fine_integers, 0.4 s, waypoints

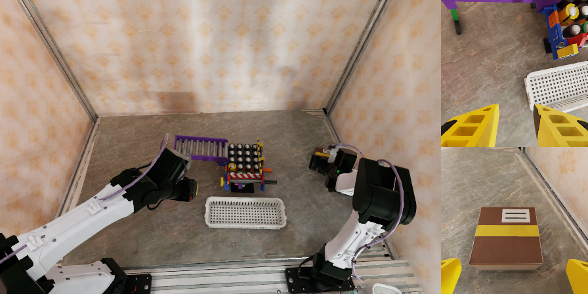R 410 -460 56, 78 -28 -56, -31 -95 3, 92. L 243 95 180, 46 -32 -83, -27 -94 21, 32. Camera -119 16 833, 62 -4 -78, -5 -100 2
41046,-45966,5579,25966,-3979,13771,9237,24288,9520,18027,27509,-2979,7374,3186

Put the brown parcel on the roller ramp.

41754,-45728,6639,25789,-4169,14473,9283,24291,9523,18030,27520,-2989,7359,3178
